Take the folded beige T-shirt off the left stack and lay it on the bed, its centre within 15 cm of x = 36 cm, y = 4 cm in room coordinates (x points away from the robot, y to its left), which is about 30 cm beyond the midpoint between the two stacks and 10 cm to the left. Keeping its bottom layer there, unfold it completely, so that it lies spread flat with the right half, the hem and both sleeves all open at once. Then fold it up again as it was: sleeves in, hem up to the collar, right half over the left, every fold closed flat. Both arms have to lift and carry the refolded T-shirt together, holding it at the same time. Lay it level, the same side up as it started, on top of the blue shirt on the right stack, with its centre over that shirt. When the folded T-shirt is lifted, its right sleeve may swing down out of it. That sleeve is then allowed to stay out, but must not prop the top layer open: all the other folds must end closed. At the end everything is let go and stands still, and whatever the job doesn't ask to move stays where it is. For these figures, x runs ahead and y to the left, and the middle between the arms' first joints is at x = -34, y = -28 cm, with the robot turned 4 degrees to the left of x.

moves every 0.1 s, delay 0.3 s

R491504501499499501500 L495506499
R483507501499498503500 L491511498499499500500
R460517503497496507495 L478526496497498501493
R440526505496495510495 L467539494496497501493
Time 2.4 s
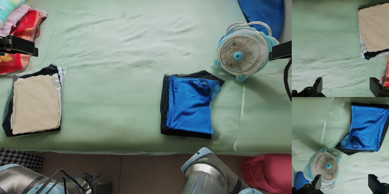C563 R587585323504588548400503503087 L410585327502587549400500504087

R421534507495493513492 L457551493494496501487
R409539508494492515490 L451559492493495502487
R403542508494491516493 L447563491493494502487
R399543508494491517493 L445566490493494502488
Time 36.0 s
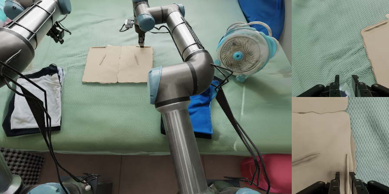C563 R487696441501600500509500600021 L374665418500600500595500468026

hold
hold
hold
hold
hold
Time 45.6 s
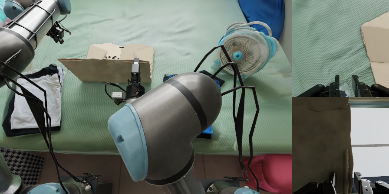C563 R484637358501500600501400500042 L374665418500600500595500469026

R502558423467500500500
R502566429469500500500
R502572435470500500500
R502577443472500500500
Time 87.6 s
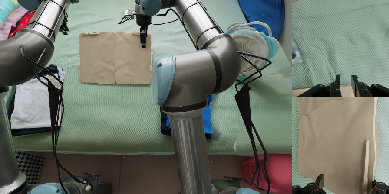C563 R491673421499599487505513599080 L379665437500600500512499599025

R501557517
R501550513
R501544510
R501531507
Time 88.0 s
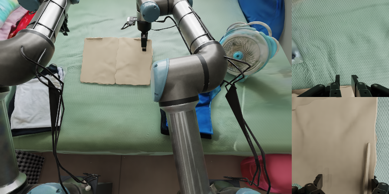C563 R491685426500599485505515599084 L379666437500600500512500599025

R501520504
R500511503
R500506502
R500503501
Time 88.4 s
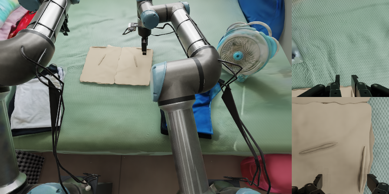C563 R492696429500599485505515599084 L379666437500600500512500599025

R500502501
hold
hold
hold
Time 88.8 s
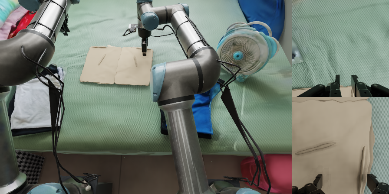C563 R492698429500599485505515599084 L379666437500600500512500599025

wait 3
R500497502
R501494503
R501481500500498501500
R502470497501496502500
R505462486504489504500 L513502500
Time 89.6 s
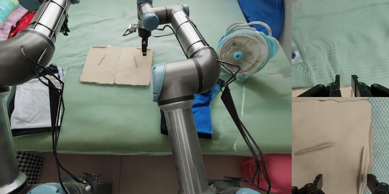C563 R492698430500599485505515599084 L379666437500600500512500599025

R508455478508482507500 L527505500
R512460467513472511493 L551510500
R516466458517464514493 L570514499
R519471451519458516488 L584517499499501500500
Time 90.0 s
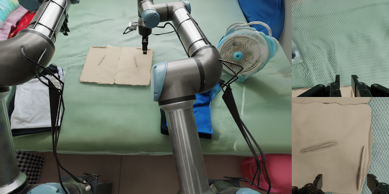C563 R492693429498599486501514599084 L380666437500600500512500599025

R521475446521454517488 L593519499
R521477443522452518489 L597520499500502500500
R521478442523451518490 L599520499
R521478442523450518490 L599520499
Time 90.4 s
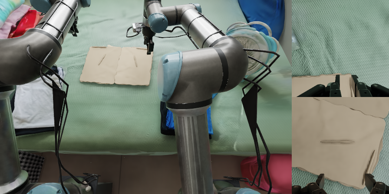C563 R496684419488599498469498595077 L397669437500600500512500599025

R521478442524450519490 L600520499
R521478442524450519490 L600520499500502500500
R521479442524450519490 L600521498
R518482443522453518490 L600524498
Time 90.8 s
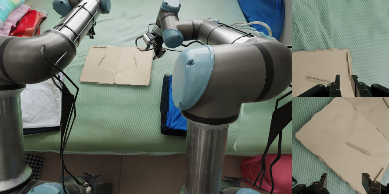C563 R501679405471596507436475573067 L421674437500600500514500599025

R516486444521457516491 L599525498
R509494446517464514493 L600525498
R504502448514471511495 L600524499499501500500
R498508456510480508500 L596525498
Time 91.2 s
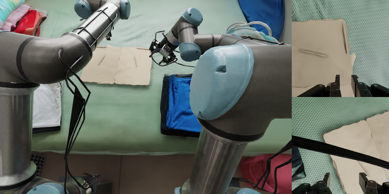C563 R505675393455589509420456541057 L441677438500600501515499599025

R495512464506488505500 L593526498499502500500
R495510475504493503500 L581528497
R496507484502497501500 L571530497
R498503491 L556534497
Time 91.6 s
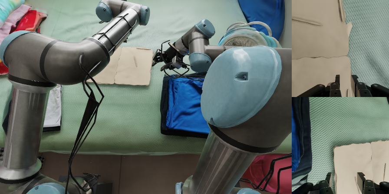C563 R507675380444582506418443512051 L468682438500600501515499599025

R499501496 L545536496
R499500498 L534534496
L526530497
L517523497
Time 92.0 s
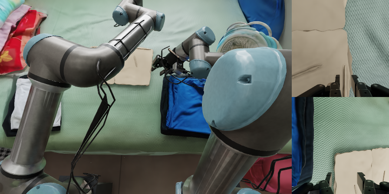C563 R506677376443582506419442509051 L482688437500600500517500599025

L510516498
L506511498
L503507499
L502506499
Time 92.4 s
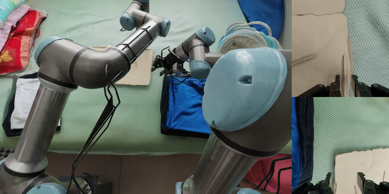C563 R506677376443582506419442508051 L489695437500600500517500599025

L501505499
L501505499
L501503499
L500502499
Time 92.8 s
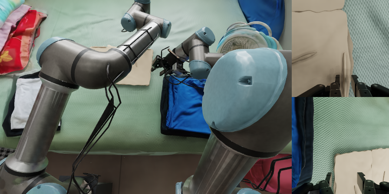C563 R506677376443582506419443508051 L490696437500600500517500599025

hold
hold
hold
L499500499
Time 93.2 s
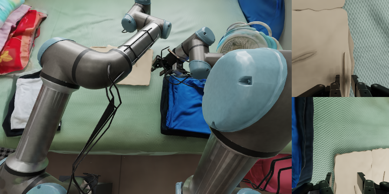C563 R506677376443582506419443508051 L490697437500600500517500599025

L500501499
L500501499
L500501500
L500501500
L501502500
hold
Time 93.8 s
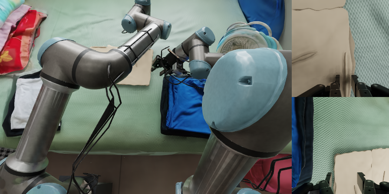C563 R506677376443582506419443508051 L490697436500600500517500599025

L501502500
L500502500
L500503500
L500504500
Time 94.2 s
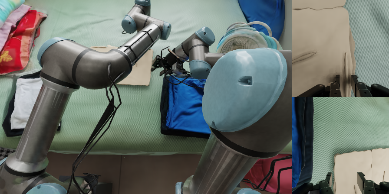C563 R506677376443582506419443508051 L490698436500600500517500599025

L500504500
L500505500
L500505500
L500505500
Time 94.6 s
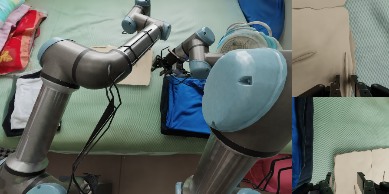C563 R506677376443582506419442508051 L490698436500600500517500599025

L500505500
L500505500
L500505500
L500505500
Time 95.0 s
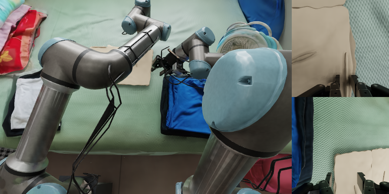C563 R506677376443582506419442508051 L490699436500600500517500599025

L500505500
L500505500
L500506499
L500506499
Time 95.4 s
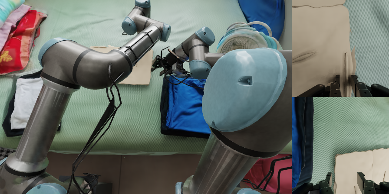C563 R506677376443582506419442508051 L490700436500600500517500599025

L500500500
hold
hold
L500498500
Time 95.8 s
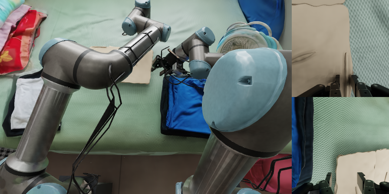C563 R506677376443582506419442508051 L490701436500600500517500599025

L499497500
L499497500
L499498500500500500475
L499499500500500500475
L499500500500500500475
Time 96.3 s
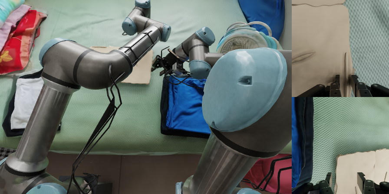C563 R506677376443582506419442508051 L490700436500600500517500599025

hold
L498497499500500500489
L498497500500500500494
L498497500500500500495
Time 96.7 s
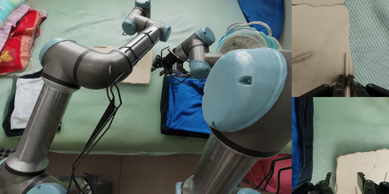C563 R506677376443582506419442508051 L490700436500600500517500599009

L499497500500500500495
L499497500
L499497500
L499497500
L499496500
L499492500500500497495
L499488500500500493495
R497501500 L498480500499500487495
R494502500 L497472501499500482495
R488504500 L496467502498500478495
R483507500 L494463502498500476496
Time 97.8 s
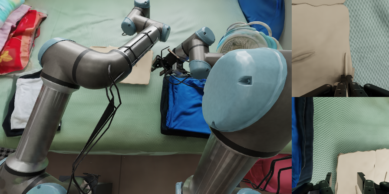C563 R506677376443582506419442508051 L490700436502600500517500599005

R477509501 L492462502498500474496
R473510501 L491462502498500474496
R475509502 L491466502498500477496
R478508501 L492471502499500481496
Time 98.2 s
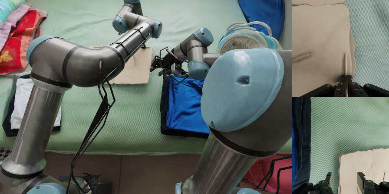C563 R504678376443582506419443509051 L490694436519598498517499599004

R484506501 L494478502499500487496
R490504501 L496484502500500492496
R494502500 L497489502500500496496
R496501500 L498492502
